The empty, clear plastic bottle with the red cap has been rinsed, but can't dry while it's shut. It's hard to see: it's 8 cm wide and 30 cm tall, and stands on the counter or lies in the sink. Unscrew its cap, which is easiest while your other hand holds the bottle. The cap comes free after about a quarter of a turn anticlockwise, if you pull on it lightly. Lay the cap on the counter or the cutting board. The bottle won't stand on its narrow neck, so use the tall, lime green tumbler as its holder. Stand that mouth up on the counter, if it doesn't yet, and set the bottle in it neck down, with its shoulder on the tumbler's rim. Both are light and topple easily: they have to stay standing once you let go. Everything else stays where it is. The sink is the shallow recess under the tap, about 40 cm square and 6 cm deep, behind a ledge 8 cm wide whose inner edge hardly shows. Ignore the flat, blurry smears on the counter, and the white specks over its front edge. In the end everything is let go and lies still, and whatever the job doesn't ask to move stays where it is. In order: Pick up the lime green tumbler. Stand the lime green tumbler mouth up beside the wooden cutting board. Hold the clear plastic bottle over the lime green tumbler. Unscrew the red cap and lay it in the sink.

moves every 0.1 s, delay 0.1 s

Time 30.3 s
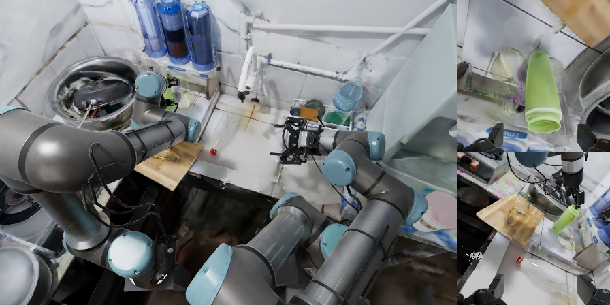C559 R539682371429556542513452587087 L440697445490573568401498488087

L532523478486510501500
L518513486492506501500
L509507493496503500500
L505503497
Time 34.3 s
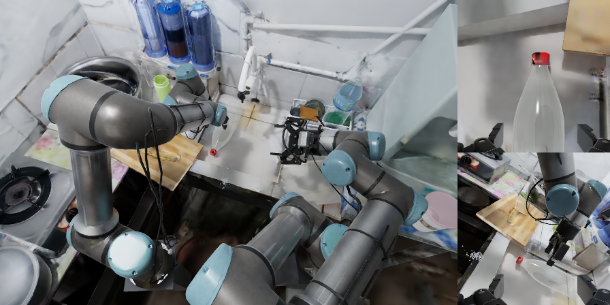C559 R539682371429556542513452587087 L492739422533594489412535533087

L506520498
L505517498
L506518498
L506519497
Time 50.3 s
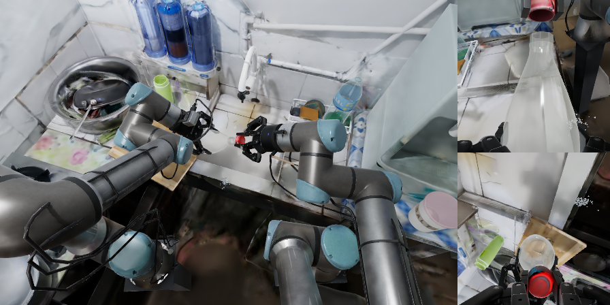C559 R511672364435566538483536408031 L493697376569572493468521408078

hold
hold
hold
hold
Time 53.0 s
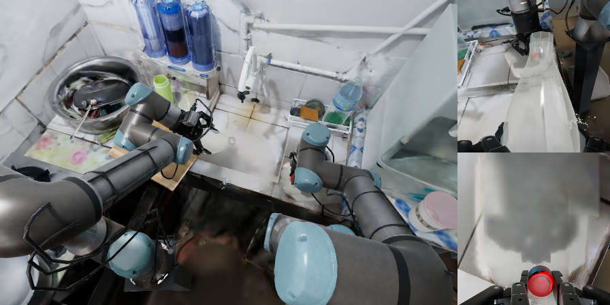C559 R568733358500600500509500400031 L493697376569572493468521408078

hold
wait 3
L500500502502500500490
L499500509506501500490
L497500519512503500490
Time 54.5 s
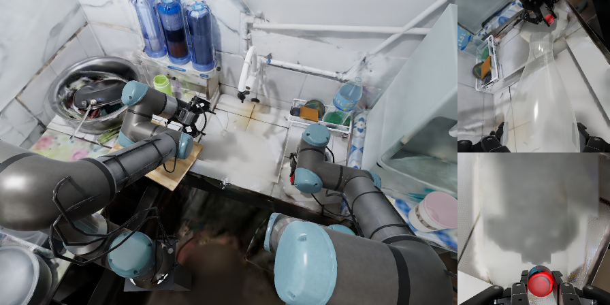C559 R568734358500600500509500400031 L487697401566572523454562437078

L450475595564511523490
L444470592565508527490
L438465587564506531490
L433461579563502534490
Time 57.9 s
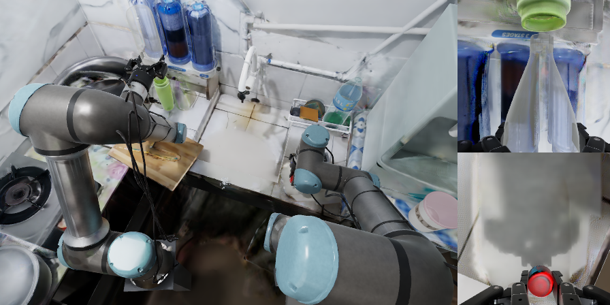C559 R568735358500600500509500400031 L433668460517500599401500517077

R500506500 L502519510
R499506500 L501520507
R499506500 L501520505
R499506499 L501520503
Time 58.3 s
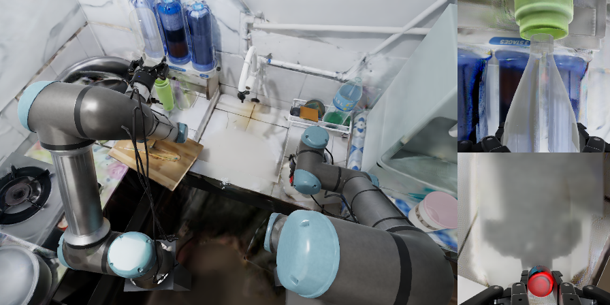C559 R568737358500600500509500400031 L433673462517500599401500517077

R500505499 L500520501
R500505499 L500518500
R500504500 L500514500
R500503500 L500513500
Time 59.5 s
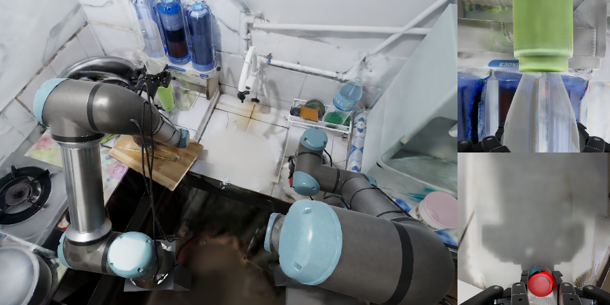C559 R568739358500600500509500400031 L433682463517500599401500517077

R500502500 L501507500
L501505500
R500502500 L501505500
R500503500 L501504500
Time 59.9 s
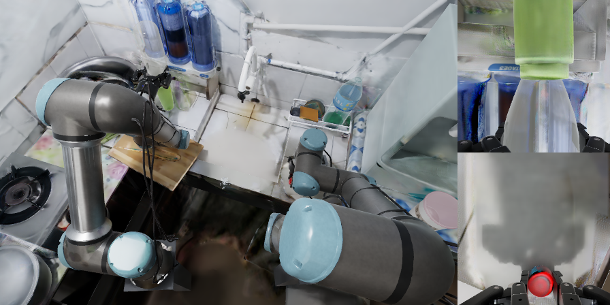C559 R568740358500600500509500400031 L433684463517500599401500517077

R500503499 L500504500
R500503499 L500504500
R500504500 L500504500
R500503500 L501504500
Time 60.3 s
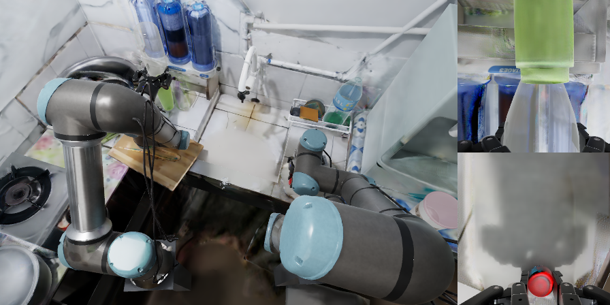C559 R568741358500600500509500400031 L433685463517500599401500517077

R500503500 L501504500
R500503500 L501504500
R500504500 L501504500
R500504500 L500504500
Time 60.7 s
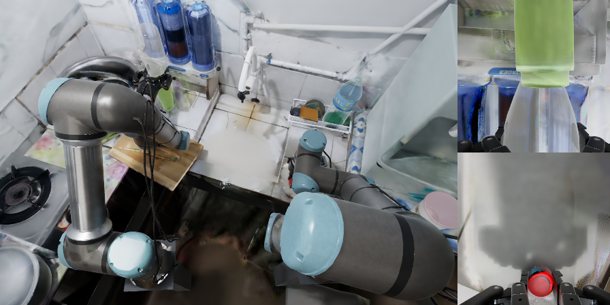C559 R568741358500600500509500400031 L433686463517500599401500517077

R500504500 L500504500
R500504500 L500504500
R500503500 L501503500
L501502500
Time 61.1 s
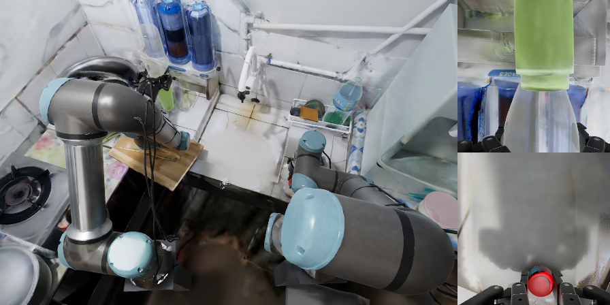C559 R568742358500600500509500400031 L433686463517500599401500517077

hold
hold
hold
hold
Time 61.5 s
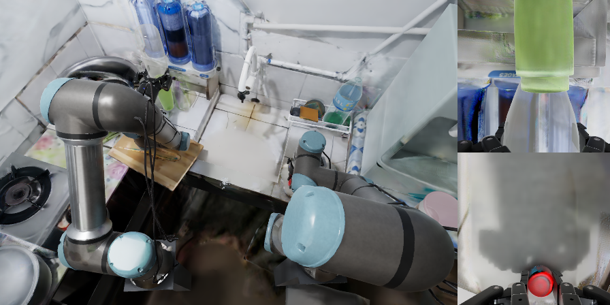C559 R568743358500600500509500400031 L433687463517500599401500517077

R500499500500500500530 L500501500500500500514
R500499500500500500530 L500501500500500500511
R500499500500500500530 L500501500500500500511
R500499500500500500530 L500500500500500500511
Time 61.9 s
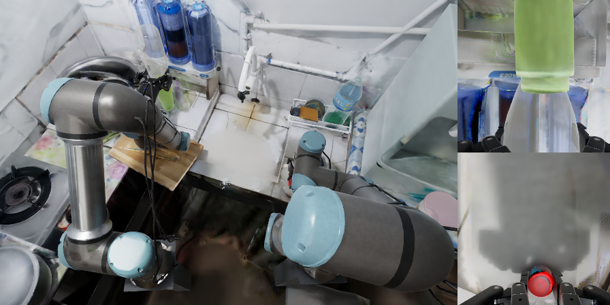C559 R568743358500600500509500400035 L433687463517500599401500517078

R500499500500500500527 L500500500500500500509
R500500501500500500511
R500500501
hold
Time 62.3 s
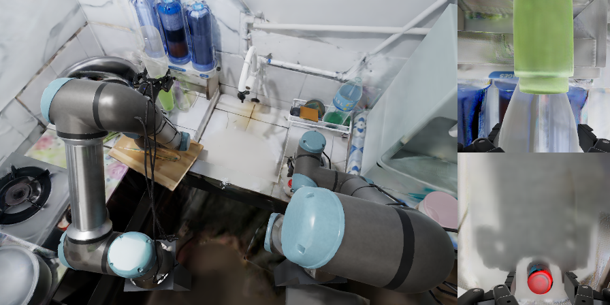C559 R568743358500600500509500400061 L433687463517500599401500517088

hold
hold
hold
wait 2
R500496500 L500501499
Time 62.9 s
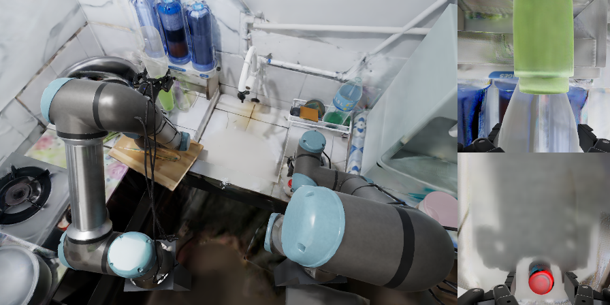C559 R568743358500600500509500400061 L433687463517500599401500517088

R500492499 L499503497
R500486499 L499506493
R500482499 L498508488
R500483500 L498509488
R500482500 L498507485
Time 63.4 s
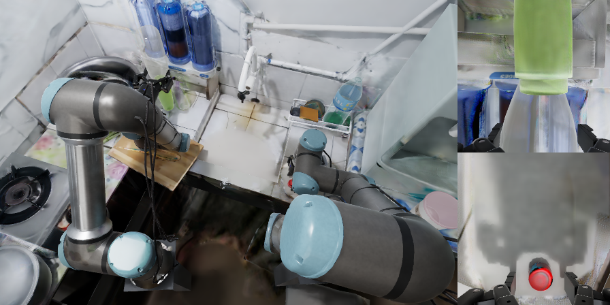C559 R568740358500600500509500400061 L433688461517500599401500517088

R500482500 L497505482
R500482500 L497503480
R500482499 L496501478
R500482499 L496499477
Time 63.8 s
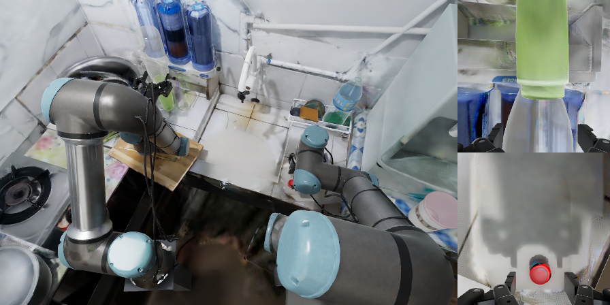C559 R568735358500600500509500400061 L432689457517500599401500517088

R500482499 L496498477
R500485500 L497498482
R500486500 L497495482
R500486500 L497491483
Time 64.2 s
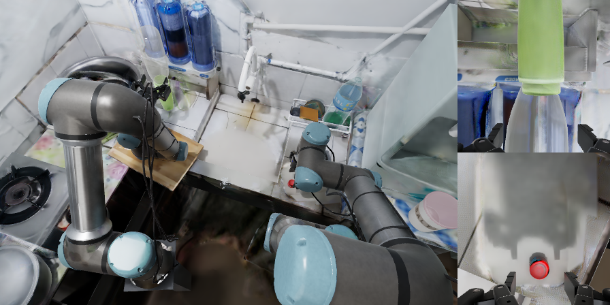C559 R568732358500600500509500400061 L431689452517500599401500517088

R500485500 L497488482
R500486499 L497488484
R500486499 L497486484
R500486499 L497485484
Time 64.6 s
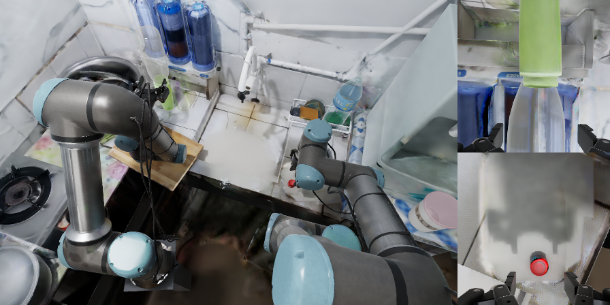C559 R568729358500600500509500400061 L431687449517500599401500517088

R500485499 L498483484
R500486500 L498484485
R500489500 L498488489
R500493500 L499492493
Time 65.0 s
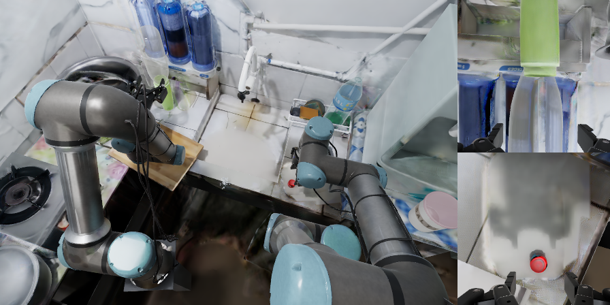C559 R568725358500600500509500400061 L430682445517500599401500517088

R500496500 L499496496
R500498499 L499498498
hold
hold
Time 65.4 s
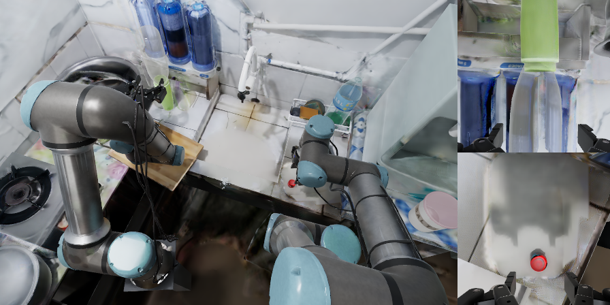C559 R568724358500600500509500400061 L430681444517500599401500517088

hold
hold
hold
hold
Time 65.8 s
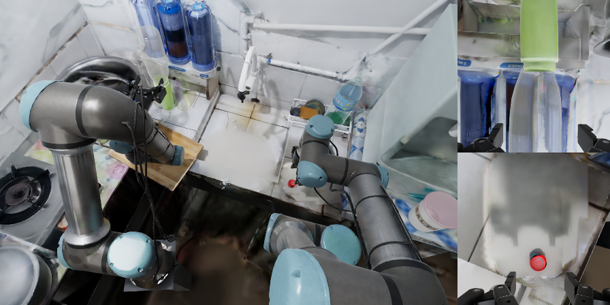C559 R568724358500600500509500400061 L430681444517500599401500517088

hold
hold
hold
hold
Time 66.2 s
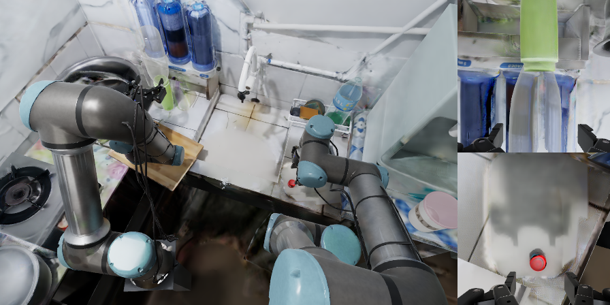C559 R568724358500600500509500400061 L430681444517500599401500517088

hold
hold
hold
hold
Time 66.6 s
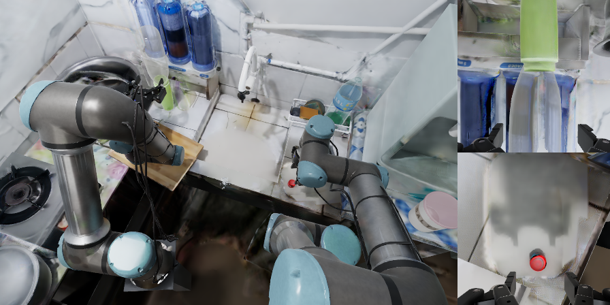C559 R568724358500600500509500400061 L430681444517500599401500517088

hold
hold
hold
hold
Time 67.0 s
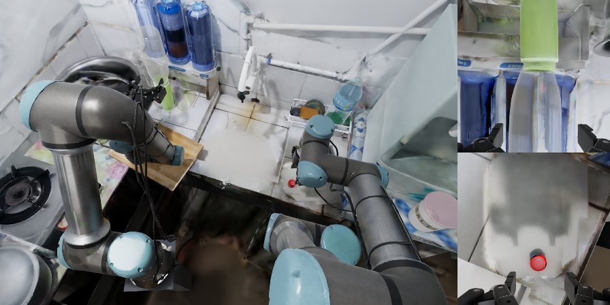C559 R568724358500600500509500400061 L430681444517500599401500517088

done
